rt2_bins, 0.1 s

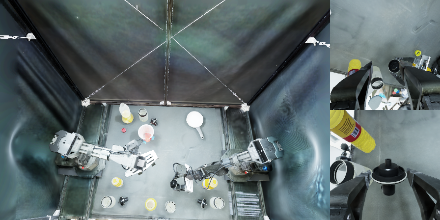R -130 -65 111, -26 74 -62, 93 2 -37, 55. L -62 77 274, 13 -19 -97, 52 -82 22, 41. Camera -221 8 1250, 44 -1 -90, 3 -100 2

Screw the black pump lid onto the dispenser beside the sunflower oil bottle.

0 130 129 130 123 138 117 127 128 128 128 128 128 128 100
